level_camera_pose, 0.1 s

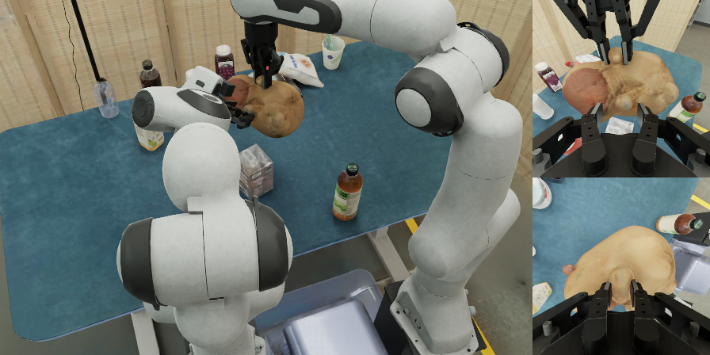R -11 918 993, 1 98 -21, 62 -18 -76, 24. L -63 950 918, 51 63 59, 77 -3 -63, 49. Camera 1277, 0 80 61, 100 0 0
R497730498501598479562482424024 L484738479551563559577497437049

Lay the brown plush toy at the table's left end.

R497730498501598479562483424000 L486738480551563559578495438049
